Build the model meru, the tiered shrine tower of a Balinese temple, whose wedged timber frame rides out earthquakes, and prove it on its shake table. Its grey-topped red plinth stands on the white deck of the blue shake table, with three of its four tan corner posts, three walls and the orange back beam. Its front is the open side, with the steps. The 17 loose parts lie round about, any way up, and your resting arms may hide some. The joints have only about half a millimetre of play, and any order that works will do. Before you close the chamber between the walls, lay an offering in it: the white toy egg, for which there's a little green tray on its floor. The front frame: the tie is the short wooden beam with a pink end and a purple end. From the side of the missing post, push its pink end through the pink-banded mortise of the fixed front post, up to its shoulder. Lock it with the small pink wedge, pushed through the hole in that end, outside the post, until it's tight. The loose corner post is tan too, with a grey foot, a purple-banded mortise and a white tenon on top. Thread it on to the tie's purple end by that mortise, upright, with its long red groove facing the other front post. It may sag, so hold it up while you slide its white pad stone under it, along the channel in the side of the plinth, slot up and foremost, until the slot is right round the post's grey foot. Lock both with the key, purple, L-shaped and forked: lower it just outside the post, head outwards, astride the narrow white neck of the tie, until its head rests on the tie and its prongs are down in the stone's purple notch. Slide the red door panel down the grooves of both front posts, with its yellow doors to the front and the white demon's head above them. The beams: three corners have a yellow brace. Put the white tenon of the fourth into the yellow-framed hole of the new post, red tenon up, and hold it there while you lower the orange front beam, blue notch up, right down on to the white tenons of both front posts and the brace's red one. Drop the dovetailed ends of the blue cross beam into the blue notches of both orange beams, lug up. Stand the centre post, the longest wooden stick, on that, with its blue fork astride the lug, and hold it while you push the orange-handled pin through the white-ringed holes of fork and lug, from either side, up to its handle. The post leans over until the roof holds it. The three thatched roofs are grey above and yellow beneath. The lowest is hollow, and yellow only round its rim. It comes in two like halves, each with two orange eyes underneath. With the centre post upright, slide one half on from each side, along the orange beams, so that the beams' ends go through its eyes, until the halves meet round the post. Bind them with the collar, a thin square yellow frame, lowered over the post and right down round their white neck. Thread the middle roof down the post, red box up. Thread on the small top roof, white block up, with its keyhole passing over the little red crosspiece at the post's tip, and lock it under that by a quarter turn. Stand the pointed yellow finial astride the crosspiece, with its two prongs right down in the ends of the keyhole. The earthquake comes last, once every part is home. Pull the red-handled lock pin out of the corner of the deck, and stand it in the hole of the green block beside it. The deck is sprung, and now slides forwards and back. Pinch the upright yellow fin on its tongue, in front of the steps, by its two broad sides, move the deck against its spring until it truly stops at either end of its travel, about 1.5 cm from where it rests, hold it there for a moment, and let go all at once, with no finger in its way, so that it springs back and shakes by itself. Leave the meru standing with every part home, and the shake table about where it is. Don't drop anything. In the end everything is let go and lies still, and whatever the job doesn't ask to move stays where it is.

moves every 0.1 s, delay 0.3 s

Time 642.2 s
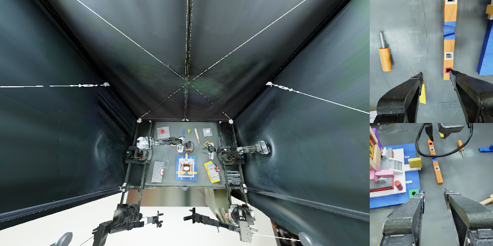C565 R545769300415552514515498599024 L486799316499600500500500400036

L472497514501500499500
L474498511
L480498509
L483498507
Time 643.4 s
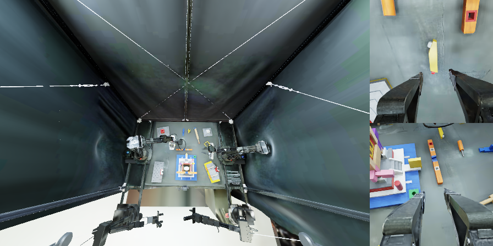C565 R545769300415552514515498599024 L465799322498600502499502400036

L498498503
L499498503
L499498502
L499498502
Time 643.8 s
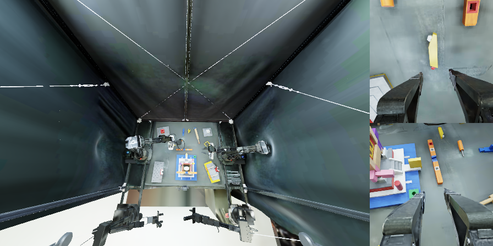C565 R545769300415552514515498599024 L463799322498600502499502400036

L500498503
L500498503
hold
hold
hold
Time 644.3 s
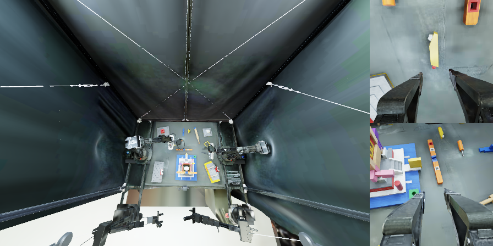C565 R545769300415552514515498599024 L463799323499600502500502400036

hold
L502504501
L505508501500501498500
L504514501
L501519500
L499517499
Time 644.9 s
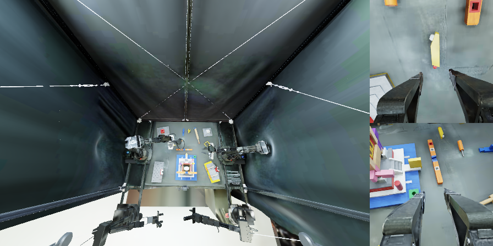C565 R545769300415552514515498599024 L464799324501600502499502400036

L497516498
L496514498
L496514498
L496513498499499503500
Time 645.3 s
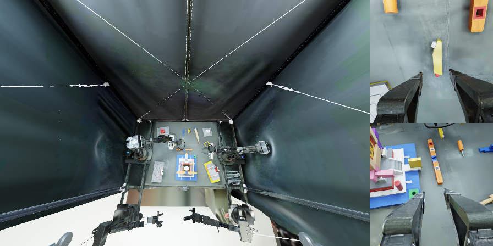C565 R545769300415552514515498599024 L465803324502600503499503400036

L495513498499499503500
L495513498499499503500
L496511498
L497508499
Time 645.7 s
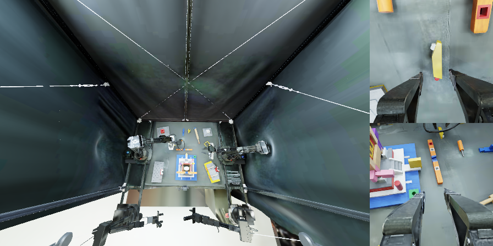C565 R545769300415552514515498599024 L464806324501600502499502400036

L497506499
L497505499
L497505499
L498504499
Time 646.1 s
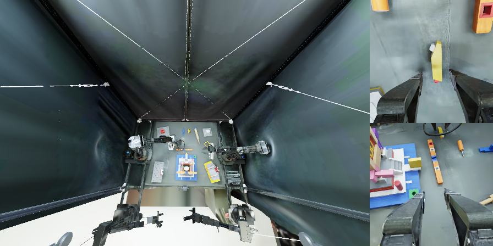C565 R545769300415552514515498599024 L464808323500600502498502400036

L498503499
L499502499500500501464
L499501499500500501464
L499501500500500501478
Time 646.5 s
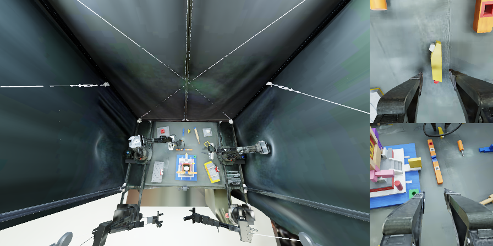C565 R545769300415552514515498599024 L464809323500600502499502400036

L500500499500500500489
L500501499499500500489
L500501499499500500489
hold
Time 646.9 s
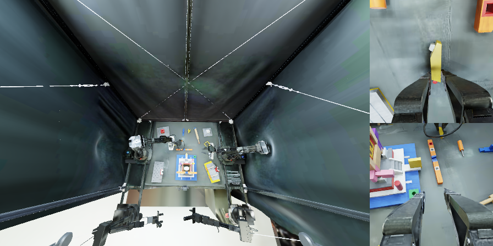C565 R545769300415552514515498599024 L463809323499600501499501400012

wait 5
R500500501 L498493499500501501490
R501501502501501500500 L496485498499501503490
R498495511498507500514 L510474500502503497490
R495490519495512500514 L529462505507506489490
R489479527488519502508 L549454509512510481490
R484471533483524503500 L560450509515513477490
R483468532478526504500 L565446508516513474490
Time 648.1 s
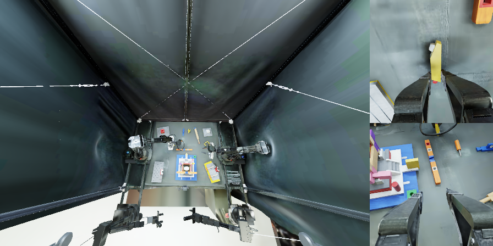C565 R544768303417552518521500598036 L464804324499600503497503400012

R482468529475525504500 L565442505516514474490
R482472523473523504500 L562437502515514474490
R481474518471522504500 L559434498514513475490
R481478511471519503500 L555431494514513475490
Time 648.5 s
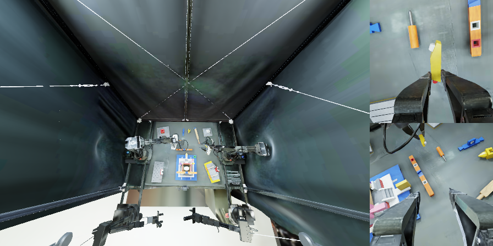C565 R538759314422556529548523584037 L483790327524595519485522404012

R480480507471516503500 L551428490513512475490
R480480504473512504500 L542432490512511478490
R479479502475510505500 L534435492510509481490
R479478499479508506500 L522453495507505487490
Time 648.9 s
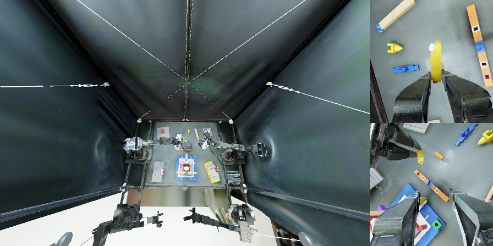C565 R531752318428565527566550557037 L501772326550582528479542412012

R480477497482506507500 L512469498504503491490
R487483497489503505500 L507479498501501494490
R494489499495501503500 L506480498500501494490
R498493500 L505481498500501495490
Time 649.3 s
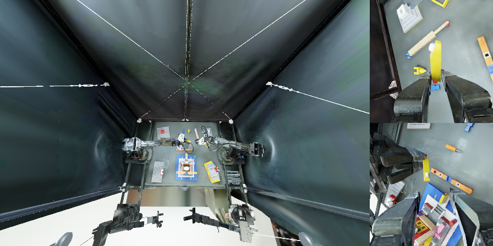C565 R524747318428567516568565533037 L508761325561573530479552418012

R499494501 L504482498501501495490
R500494502 L503486499501501496490
R500493501 L502491499
R501495501 L502496499
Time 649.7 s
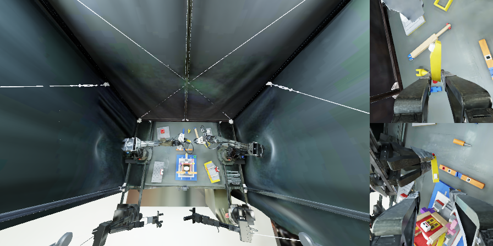C565 R523746318427567513568568529037 L509758325563571530480553418012

R500496500 L501499499
R501497500
R500497500
R500498500
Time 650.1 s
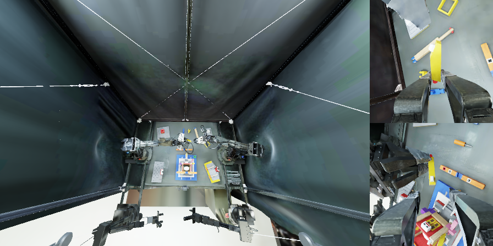C565 R522745318427567514567568529037 L510756325565570530480554418012

hold
hold
hold
hold
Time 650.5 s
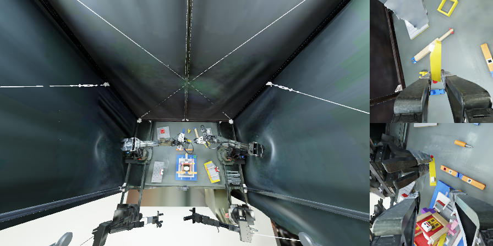C565 R523744318426566514567568529037 L510756324565570530480554418012

hold
R496500500500501501500
R493501501501501502500
R489506501
R487512501
R486516500499500499500
R487515500499501498500
R489513499
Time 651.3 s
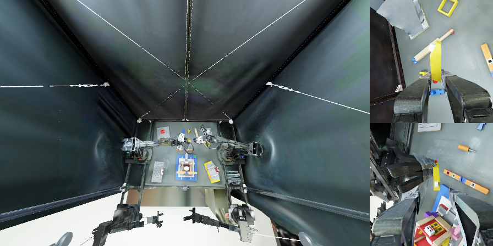C565 R520744319425564516565570529037 L510756324565570530480554418012

R491511499
R493511499
R493511499500500498500
R495510498
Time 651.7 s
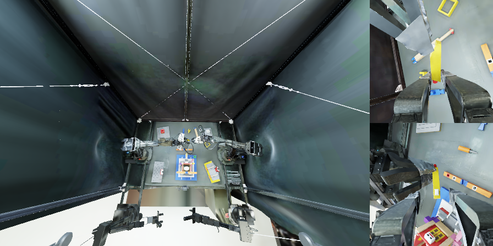C565 R517748320425565517566569528037 L510756324565570530480554418012

R495510498
R495510498
R496509498
R498508497
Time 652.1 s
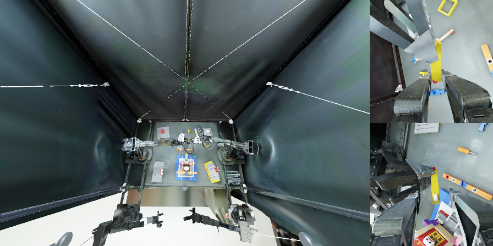C565 R515750321426565517567569528037 L510756324565570530480554418012

R499507497
R499506496
R499506496
R500506496
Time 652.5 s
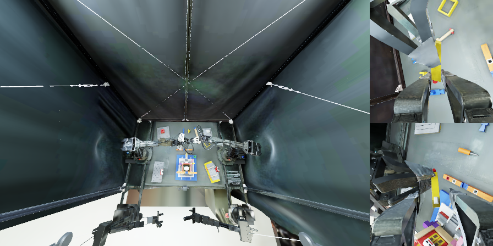C565 R514750321426565518567569528037 L510756324565570530480554418012

R500505497500500498462
R501504499500500498462
R500502499500499499476
R500501500500500499492
R500501500500500499492
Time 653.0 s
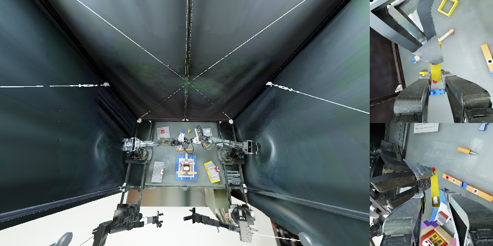C565 R514751320427566517568568528009 L510756324565570530480554418012

R500501500500500500492
hold
hold
hold
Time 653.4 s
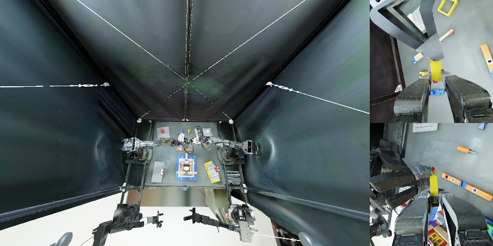C565 R514751320427566517568568528009 L510756324565570530480554418012

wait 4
L500499501500500500514
L500500500500500501512
L501499500500500500509
hold
hold
hold
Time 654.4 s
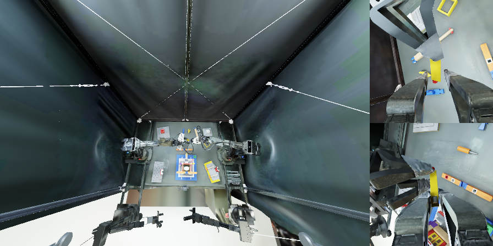C565 R514752320427566517568568529009 L509756324565570530480554418022

hold
L501499500
L499500499
L497499499500500501500
R500499501 L493496497
R499498501 L489492495500500502500
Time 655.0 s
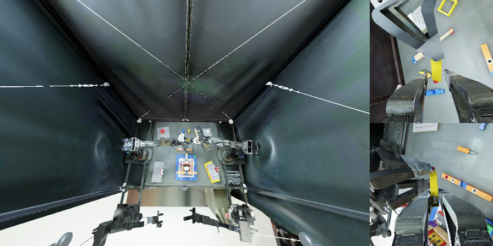C565 R514752320427566517568568529009 L510756324565570530481554418023

R498493510503501504492 L485486493
R496488518506502508492 L483485491
R500482530513502512492 L487484491500501498500
R504478538517503515492 L491485491499501496500
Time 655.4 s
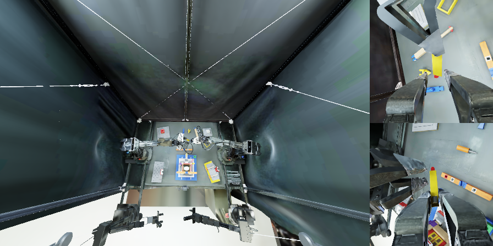C565 R514752320426565517567568529009 L507753324564571531480553418023

R504468532519502517492 L502485484494503491515
R503462522520500518492 L510483477490503486515
R496450503519496519492 L515476469482503479509
R490441490518494521492 L516469463476503475500
